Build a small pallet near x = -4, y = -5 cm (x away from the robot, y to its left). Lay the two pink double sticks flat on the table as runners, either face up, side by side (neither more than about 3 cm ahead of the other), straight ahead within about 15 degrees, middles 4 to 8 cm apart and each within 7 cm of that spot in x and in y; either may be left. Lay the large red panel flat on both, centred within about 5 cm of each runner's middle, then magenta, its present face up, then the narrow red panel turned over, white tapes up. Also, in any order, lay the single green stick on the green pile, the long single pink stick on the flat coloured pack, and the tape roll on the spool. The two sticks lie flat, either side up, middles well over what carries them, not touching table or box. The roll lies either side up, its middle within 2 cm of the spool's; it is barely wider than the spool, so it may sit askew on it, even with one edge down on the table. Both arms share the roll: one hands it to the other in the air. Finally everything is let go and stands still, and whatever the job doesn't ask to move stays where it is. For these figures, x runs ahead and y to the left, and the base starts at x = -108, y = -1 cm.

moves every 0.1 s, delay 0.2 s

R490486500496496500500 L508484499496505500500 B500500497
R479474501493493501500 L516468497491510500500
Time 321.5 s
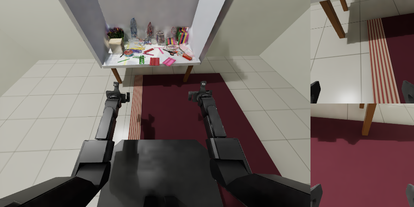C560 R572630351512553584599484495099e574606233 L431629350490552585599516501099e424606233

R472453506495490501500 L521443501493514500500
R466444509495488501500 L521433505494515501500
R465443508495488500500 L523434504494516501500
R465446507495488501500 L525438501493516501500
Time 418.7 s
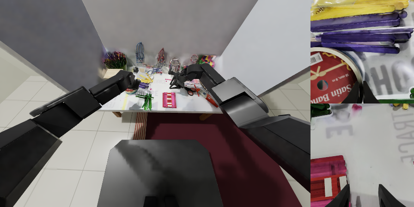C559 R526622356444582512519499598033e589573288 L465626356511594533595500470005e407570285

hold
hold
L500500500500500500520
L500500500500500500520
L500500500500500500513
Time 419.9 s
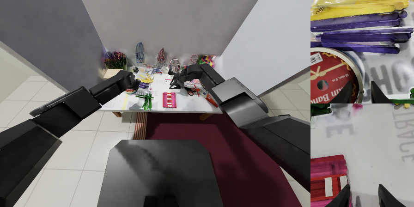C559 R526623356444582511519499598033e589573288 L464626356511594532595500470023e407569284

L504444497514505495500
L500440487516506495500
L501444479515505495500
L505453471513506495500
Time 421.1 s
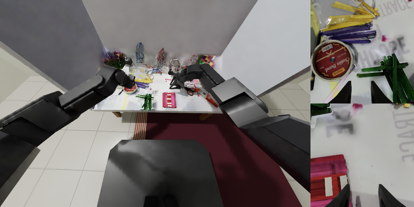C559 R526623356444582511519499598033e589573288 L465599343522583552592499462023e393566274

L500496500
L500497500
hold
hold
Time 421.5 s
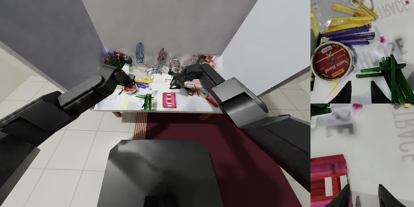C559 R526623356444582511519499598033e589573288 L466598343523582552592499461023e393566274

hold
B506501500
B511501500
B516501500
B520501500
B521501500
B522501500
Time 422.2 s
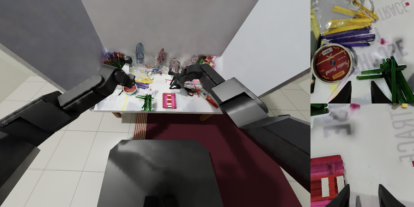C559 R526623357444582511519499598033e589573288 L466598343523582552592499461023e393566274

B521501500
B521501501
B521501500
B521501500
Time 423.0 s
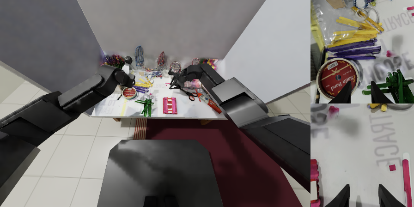C559 R528621356444582511518499598033e592572288 L468596343523582552592499461023e395564274

B521501500
B521501500
B521501500
B521501500
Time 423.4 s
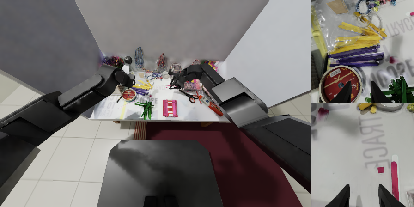C559 R528620356444582511518499598033e591570288 L468595342523582553592499462023e395563273

B521501500
B521501500
B521501500
B521501500
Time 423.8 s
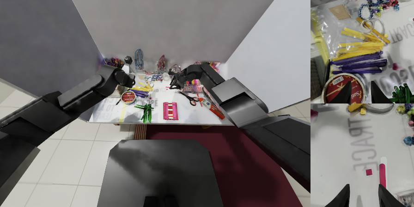C559 R524620362444582510516499599033e589570295 L465594347522582553593499463023e393563276

B516501500
B511501500
B507501500
hold
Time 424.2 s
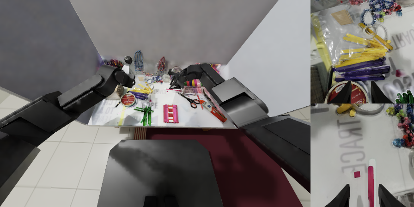C560 R527622358444582510517499598033e591572291 L467596344522582553593499462023e394565274

hold
hold
hold
hold
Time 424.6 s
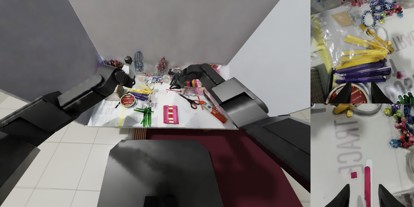C561 R527626354444582511518499598033e590576286 L467600340523582553592499461023e394569271

R502509501
R503516502
R505520501
R502512500
R499508501
R498506502
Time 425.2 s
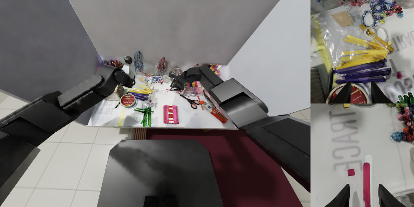C561 R528631354444582511518499598033e590576286 L467600340523582553592499461023e394569271

R500508501
R500507502
R500507502
R500506503
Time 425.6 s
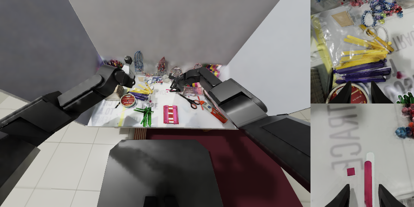C561 R528634354444582511518499598033e589576286 L467600340523582553592499461023e394569271

R499506502
R500505501
R500505500
R499505500498501499495
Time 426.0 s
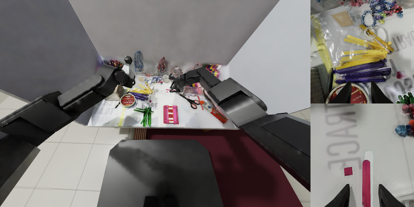C561 R528635354443581511518499598034e589575287 L467600340523582553592499461023e394569271

R500505499498501498495
R500505500499501499492
R501504500499501500492
R501504499499500499492
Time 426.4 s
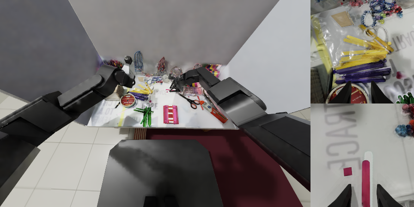C561 R528635355444582511518499598028e588575288 L467600340523582553592499461023e394569271

R501504500499500499492
R501504500499501499492
R502505500499501498493
R502504500500501499494
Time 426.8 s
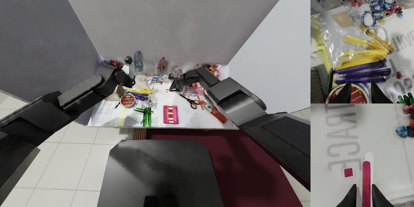C561 R528635354443581510517500599016e588575288 L467600340523582553592499461023e394569271

R501504500500501499495
R502504499
R501504498
R501504498
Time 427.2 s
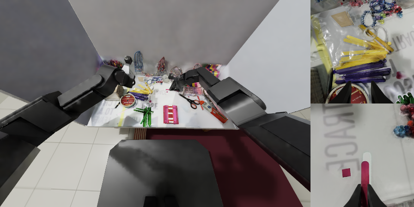C561 R528635355443581511518499598007e588574288 L467600340523582553592499461023e394569271

R501503499
R501504498
R501504498
R501504499
R501503499
R501503498
R501503499
R501503499
R501503499
R501504498
R487500501
R473496504
R472496503
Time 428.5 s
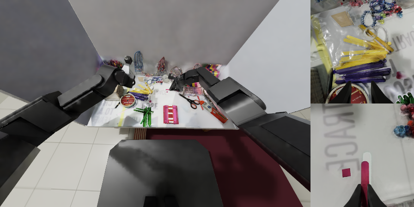C561 R528635355444582511518499598007e587575288 L467600340523582553592499461023e394569271

R481484497499501503500
R497472494499504502500
R520462500503511503500
R536456505504515503500
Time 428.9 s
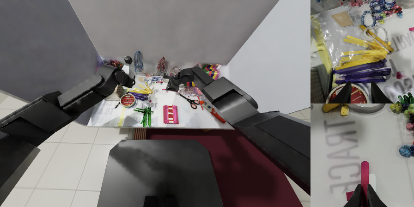C561 R521634354446584509520502598007e584576288 L467600340523582553592499462023e394569271

R544469508504514502500
R539482510504512501500
R536490509502511501500
R523493504502506502500
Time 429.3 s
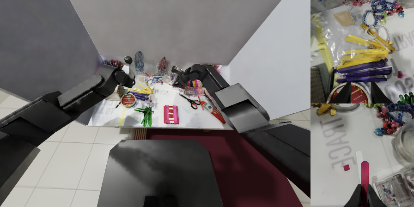C561 R534623356448583520538501592007e593580280 L467600340523582553592499461023e394569271

R526492508502508501500
R530492513502510501500
R537493514502511501500
R529495510501508501500
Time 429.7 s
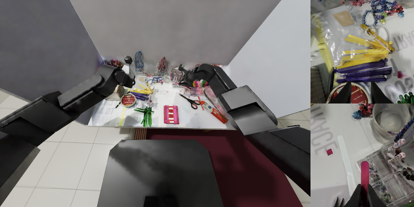C561 R544622358451583527549501587007e598580277 L467600340523582553592499461023e394569271

R526497515501509500500
R526497523501511501500
R532495528501512501500
R523491522501509501500
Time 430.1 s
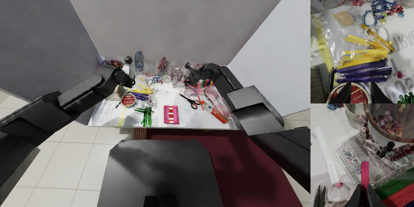C561 R553622362454583532557500582007e601579275 L467600340523582553592499461023e394569271

R518494522501508501500
R515498524502508501500
R516499525501509500500
R508498520501506501500
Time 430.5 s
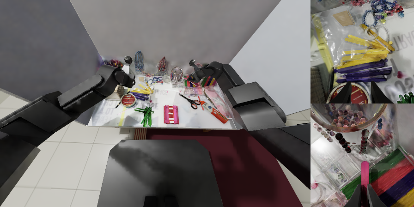C561 R563623370459583539568500573007e601576279 L467600340523582553592499461023e394569271

R503498514500504501500
R502502509
R500503507
R498504505
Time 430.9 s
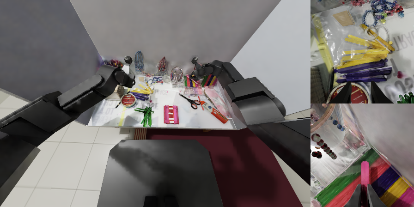C561 R567624377462583542574500567007e599573283 L467600340523582553592499461023e394569271

R499503505
R498502505501500501500
R499502505
R498502505501501500500
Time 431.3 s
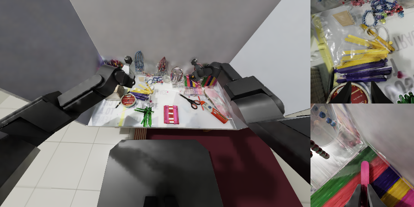C561 R568627378463583542575500566007e599572284 L467600340523582553592499461023e394569271

R498498504
R496495504
R496494504
R496494504
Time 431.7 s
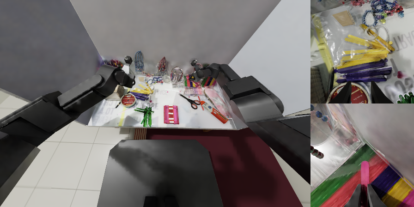C561 R568630378463583542576500565007e598571285 L467600340523582553592499461023e394569271

R496494503
R496494503
R497494504
R498496503
R498496502
R499499500
hold
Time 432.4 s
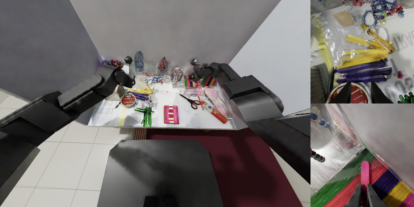C561 R568629379463582543576500565007e598571285 L467600340523582553592499461023e394569271

hold
R500501499500500500516
R500500500500500500516
R500499500500499500511
hold
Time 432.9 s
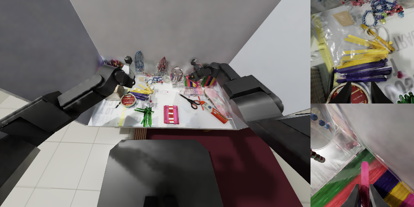C561 R568629379463582543576500565016e597571285 L467600340523582553592499461023e394569271

hold
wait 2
R501488500
R500476499
R492458492503500502500
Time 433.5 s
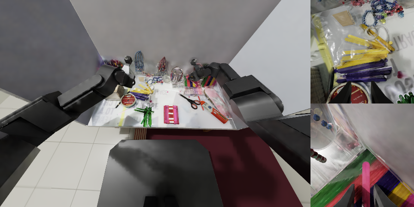C561 R568629378463583542575500566022e598571285 L467600340523582553592499461023e394569271

R492450482503501501500
R489457473503499501500
R484460473504499502500
R490474484504499501500
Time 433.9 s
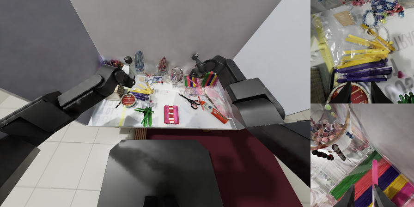C561 R564616373464584540576501565022e600575280 L467600340523582553592499461023e394569271

R497488493504499501500
R505498499
R507501499
R507501499
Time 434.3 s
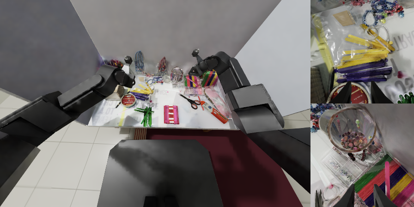C561 R559607368462582543574499567022e601580275 L467600340523582553592499461023e394569271

R507501499
R506501499
R502501499
hold
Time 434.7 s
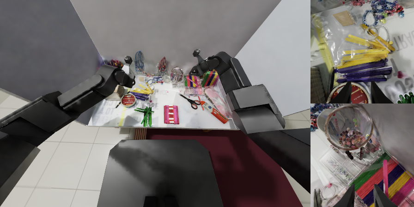C561 R561607368463582543575499566022e602580274 L467600340523582553592499461023e394569271

hold
hold
hold
hold
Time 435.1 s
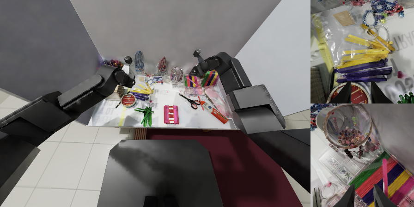C561 R561607368463582543575499566022e602580274 L467600340523582553592499461023e394569271

hold
hold
hold
hold
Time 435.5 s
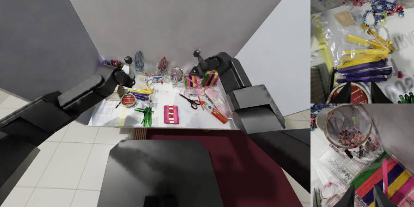C561 R561607368463582543575499566022e602580274 L467600340523582553592499461023e394569271

hold
hold
hold
hold
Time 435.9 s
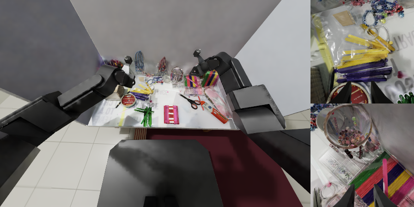C561 R561607368463582543575499566022e602580274 L467600340523582553592499461023e394569271

done
